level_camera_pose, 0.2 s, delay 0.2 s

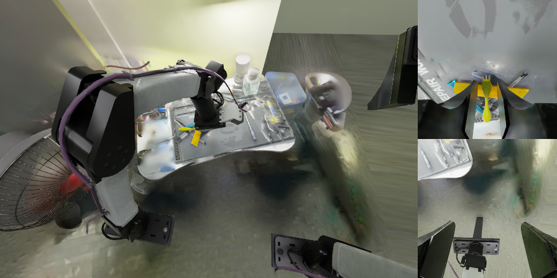R 319 254 181, 6 88 48, 99 0 -12, 87. L -52 536 307, 19 98 -2, -7 -1 -100, 26. Camera 564, -7 90 44, 100 8 0
R580564295506588548599500488087 L487634327519598498493499400026

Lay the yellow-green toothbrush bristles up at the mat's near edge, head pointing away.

L487635327519598497493499400026
